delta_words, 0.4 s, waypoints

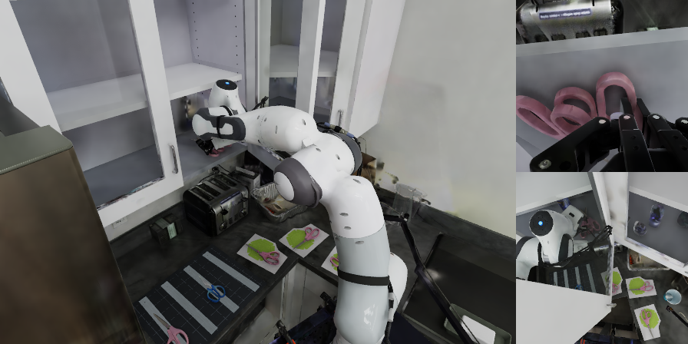R -201 574 1052, -29 90 33, -75 0 -66, 9. Camera 1067, 0 54 84, 100 0 0

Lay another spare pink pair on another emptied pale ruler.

R left 37 up 8 near 48 tipaway 1 close 9
